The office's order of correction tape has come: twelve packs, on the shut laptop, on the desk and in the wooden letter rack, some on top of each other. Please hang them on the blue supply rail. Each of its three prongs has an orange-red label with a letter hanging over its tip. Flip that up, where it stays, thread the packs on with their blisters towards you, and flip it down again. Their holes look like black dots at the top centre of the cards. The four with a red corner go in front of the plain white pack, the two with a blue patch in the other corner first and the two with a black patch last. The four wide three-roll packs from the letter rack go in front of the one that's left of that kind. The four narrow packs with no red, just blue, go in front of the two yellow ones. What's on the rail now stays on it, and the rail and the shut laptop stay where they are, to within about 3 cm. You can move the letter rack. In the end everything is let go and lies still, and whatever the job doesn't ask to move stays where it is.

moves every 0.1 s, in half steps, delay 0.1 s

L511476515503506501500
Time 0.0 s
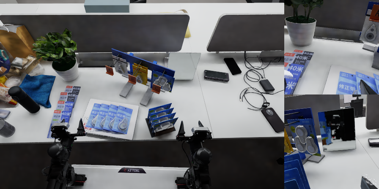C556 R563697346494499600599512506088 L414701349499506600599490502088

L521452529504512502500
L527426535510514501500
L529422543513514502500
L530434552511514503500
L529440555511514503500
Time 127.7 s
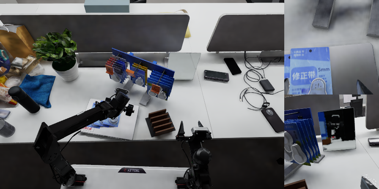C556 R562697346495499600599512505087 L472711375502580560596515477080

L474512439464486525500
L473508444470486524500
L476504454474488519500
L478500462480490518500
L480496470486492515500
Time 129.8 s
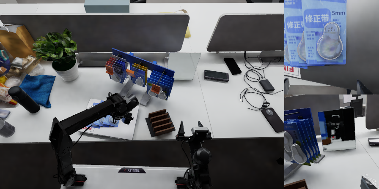C556 R562697346495499600599512505087 L466711357474592528593532483080

hold
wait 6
L495520519499500498500
L490542540500498496500
L491546544500498496500
L496552546501498493500
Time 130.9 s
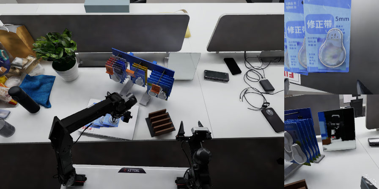C556 R562697346495499600599512505087 L464715362474592529594532485080

L500550544500500491500
L500550541500500491500
L499544531499500494500
L500540521
L502536512
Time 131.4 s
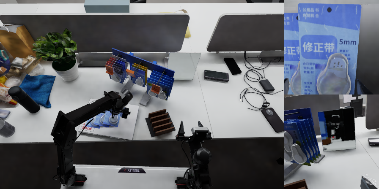C556 R562697346495499600599512505087 L461725371476593529595529487080

L503528510
L503524505
L504522502
L504522502
L504522502
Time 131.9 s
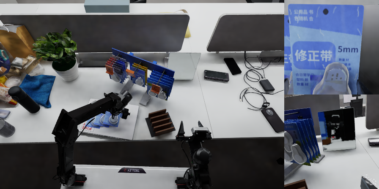C556 R562697346495499600599512505087 L461730372476593529595529487080

L502522503
L501522502
L504514500
L506508499
L506506499
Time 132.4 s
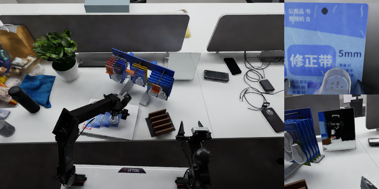C556 R562697346495499600599512505087 L460733373476593529595529487080

L506506499
L506506499
L504506500
L502504499
hold
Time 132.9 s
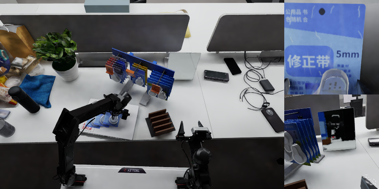C556 R562697346495499600599512505087 L460734373477593529595527486080

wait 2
L500500500499500498460
L500500500499500498460
L499500498500500500460
L501500497500500500460
L499500498500500500460
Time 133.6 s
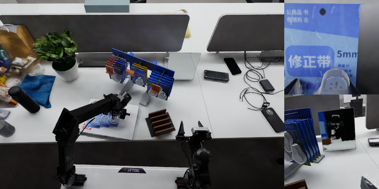C556 R562697346495499600599512505087 L461734373478593528595527486056

L499500498500500500460
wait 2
L511466499507504496490
L521432497514508492490
L526432506524514486490
L523452517534516483490
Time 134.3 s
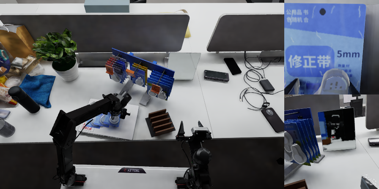C556 R562697346495499600599512505087 L462728372482593533596524484056

L517470525538516483490
L516468528543516482490
L515458531546516481490
L515454531547516482490
L517452530547514482490
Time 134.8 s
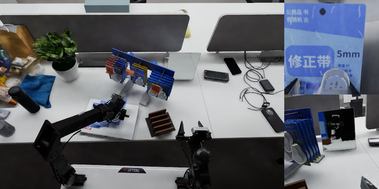C556 R562697346495499600599512505087 L465723373500583556596516476056

L519452529548512480490
L522450531548510480490
L524448535547510478490
L529446539548510475490
L533446539547512473490
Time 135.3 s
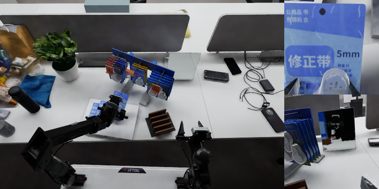C556 R562697346495499600599512505087 L468718376516561577595512471057

L537446541547512473490
L539450545546512472490
L539454545544512473490
L540454546543512471490
L539452540546512472490
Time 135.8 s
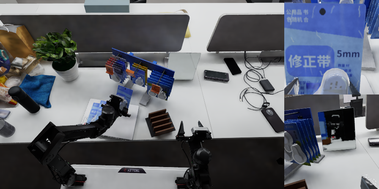C556 R562697346495499600599512505087 L475713384533533588593504464057

L533454534546514472490
L525452525547514473490
L520452519548514475490
L517458522536508482490
L517462525523504487490
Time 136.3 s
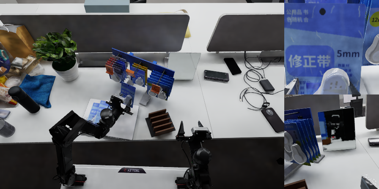C556 R562697346495499600599512505087 L481710390545503589589501455057

L513466527516500491490
L510476522510500494490
L508482518509500495490
L509482516509500495490
L509484516507500496490
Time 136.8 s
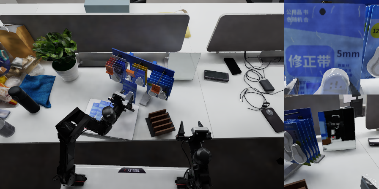C556 R562697346495499600599512505087 L483709395546496589589501454057

L507482517509500495490
L505482513509500495490
L504484507507500496490
L502478503507500496490
L502478503507500496490
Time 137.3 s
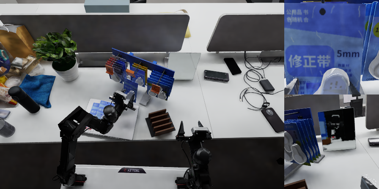C556 R562697346495499600599512505087 L485709397546496589589501454057

L501478502507500496490
L501478502507500496490
L501482502507500496490
L501486502
L500492500
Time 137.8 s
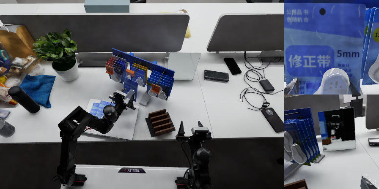C556 R562697346495499600599512505087 L485707397546492589589500454057

hold
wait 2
L502502508
L504504519
L506506522
L508510518
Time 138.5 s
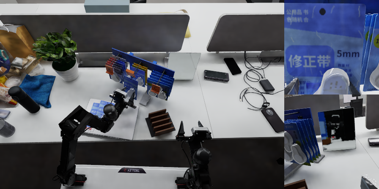C556 R562697346495499600599512505087 L485706399546490588589500454057

L509510516
L509508516
L510508522
L512510525
L516510532
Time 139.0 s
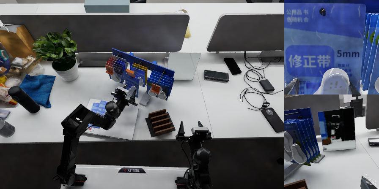C556 R562697346495499600599512505087 L487706404546490588589501454057

L517508534
L515506531
L508508518
L506508515
L508506514
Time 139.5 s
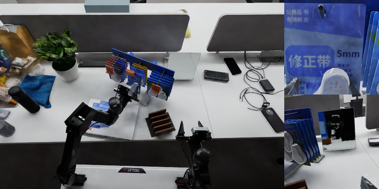C556 R562697346495499600599512505087 L490707410545491589589501454057

L509506516
L509506516
L507506517
L507506517
L505506513
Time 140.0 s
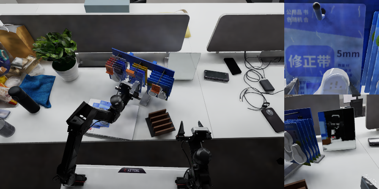C556 R562697346495499600599512505087 L492707413546491588589501454057

L503508505
L501506502
L501506502
L501506502
L501506502
L501504502
hold
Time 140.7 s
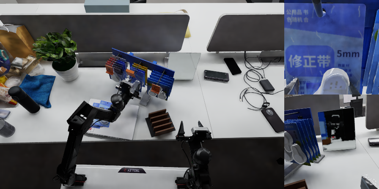C556 R562697346495499600599512505087 L492707414546492589589501454057

hold
hold
L500500500498500501524
L500500500500500500524
L500500500500500500520
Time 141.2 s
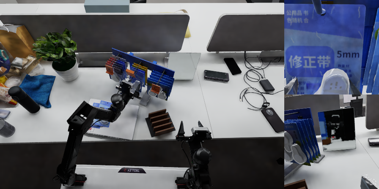C556 R562697346495499600599512505087 L492708415546492589589501454068

hold
hold
hold
hold
L487504473496500500500
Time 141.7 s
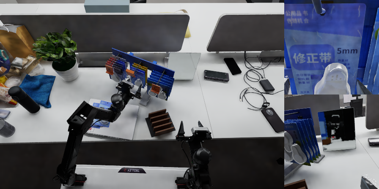C556 R562697346495499600599512505087 L492708415546492589589501454079

L474508446491500500500
L471502441493500499500
L489510469483498503500
L502528495469496506500
L505546504458494510500
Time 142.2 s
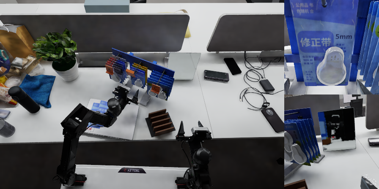C556 R562697346495499600599512505087 L489710406546501589589499454079

L504552502454492512500
L500550496454492512500
L496546489455492514500
L487542482455490514500
L483538475456488516500
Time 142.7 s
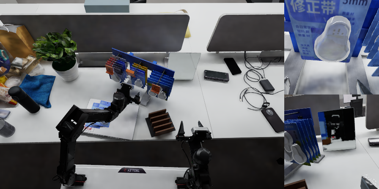C556 R562697346495499600599512505087 L489720406539537584592492461079

L479534466457488518500
L474530462458488519500
L465522455458486519500
L460518449459484521500
L455512441460484523500
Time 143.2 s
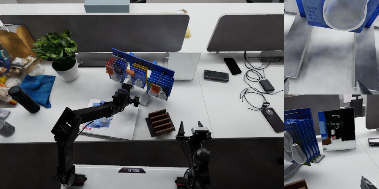C556 R562697346495499600599512505087 L485725399527564572595493470079

L449506435461486524500
L444498430462486526500
L442492430465484527500
L456494447475488521500
L454492448477490520500
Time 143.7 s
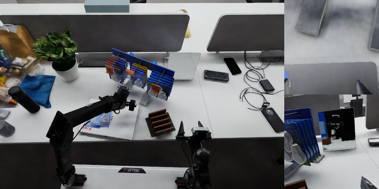C556 R562697346495499600599512505087 L475724386509584554598502480079

L449484442477490520500
L450480444480490521500
L447476443480490521500
L445474439479490524500
L442472439479490524500
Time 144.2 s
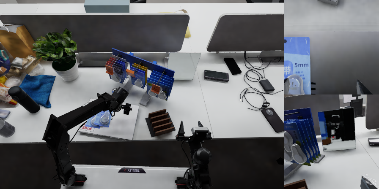C556 R562697346495499600599512505087 L466720375495592540598512485079

L457480457485492518500
L463484463488494516500
L465482467490494515500
L465480467491496517500
L468482472492496514500
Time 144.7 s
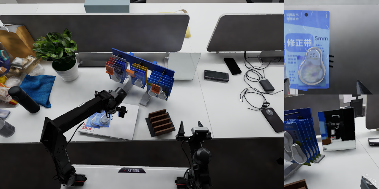C556 R562697346495499600599512505087 L459715367485594530597520488079

L472486475492496514500
L476486479493496511500
L477488481494498510500
L477490481496498509500
L478490482497498511500
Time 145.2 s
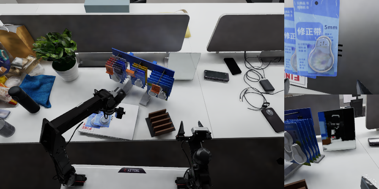C556 R562697346495499600599512505087 L456712363480595526597524488079

L478490482495498512500
L479494484494498510500
L483496491498498508500
L487498494498500505500
L487496494498500505500
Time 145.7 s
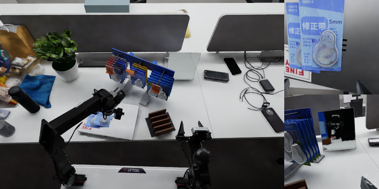C556 R562697346495499600599512505087 L455711362478594524596525489079

L489498493498500505500
L489498493498500505500
L490498494498500505500
L494500497
L496500498
hold
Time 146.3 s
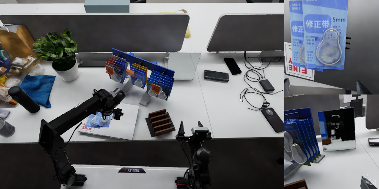C556 R562697346495499600599512505087 L453711361476594524595528488079

hold
L493524516501500497500
L485548534503502494500
L484562548506504490500
L497544536506506490500
L502542529504506491500
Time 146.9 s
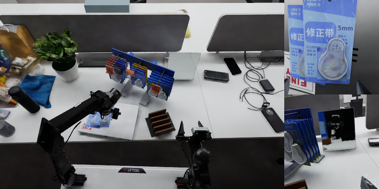C556 R562697346495499600599512505087 L449720367478594526596526490079

L502546524502506492500
L498546524501504493500
L499538523502502495500
L504526516502502495500
L505524509
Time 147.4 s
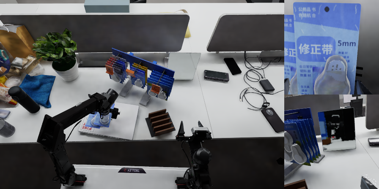C556 R562697346495499600599512505087 L448727370481594528597523488079

L504524507
L504524507
L503522505
L505520504
L505520504
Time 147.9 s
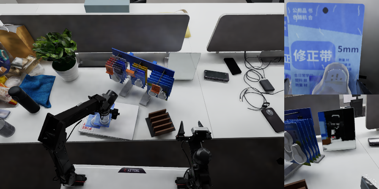C556 R562697346495499600599512505087 L447731371481594528597523488079

L503520505
L505516504
L506510503
L508506502
L507506501
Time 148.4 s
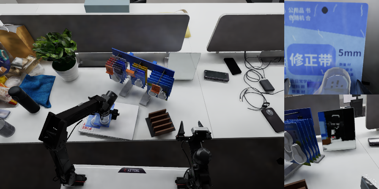C556 R562697346495499600599512505087 L446734372481594528597523488079

L507506501
L504504500
hold
hold
hold
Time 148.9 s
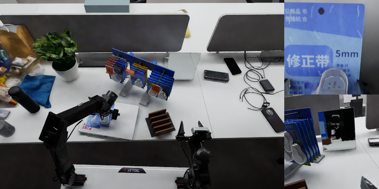C556 R562697346495499600599512505087 L447734372483594528597522488079

hold
L500502500500500500460
L500500500500500500460
L499500498498500501460
L501502497498502501460
L501502497498502501460
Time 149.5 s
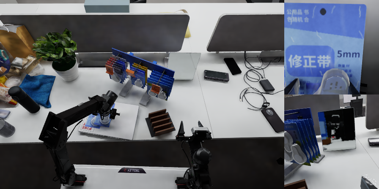C556 R562697346495499600599512505087 L447734373483594529597522488056

L499502498498500501460
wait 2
L511470496507504496490
L524436493514506492490
L529438502526508485490
L528456516537508479490
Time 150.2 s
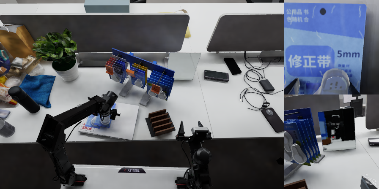C556 R562697346495499600599512505087 L450729371486594532597519485056

L524476518541510479490
L525474523543510478490
L525464525547510478490
L525460525547510478490
L527456524547510478490
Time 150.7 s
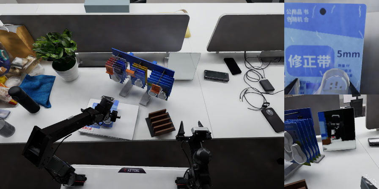C556 R562697346495499600599512505087 L454726371503584555598510480056

L528452525548510475490
L532448528548510475490
L534444531549510477490
L539440536549510477490
L540436537549508477490
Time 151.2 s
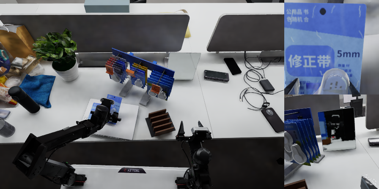C556 R562697346495499600599512505087 L459721373520563575596502473056

L543432543549508477490
L545434543549510477490
L551434549550510479490
L555434552552510478490
L556438551552508478490
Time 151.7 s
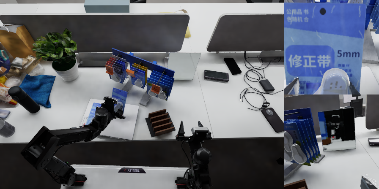C556 R562697346495499600599512505087 L469715381534534588593500464056

L554438550552508478490
L550442543552508478490
L543446535550506479490
L526450522538504483490
L516454521524502486490
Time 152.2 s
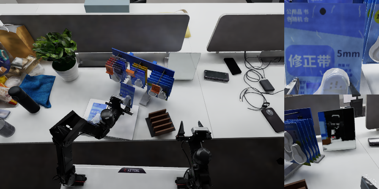C556 R562697346495499600599512505087 L480711390542504591591501458056

L511460524516500488490
L511472524511498491490
L507476521509498492490
L504474519509498495490
L503476517509498495490
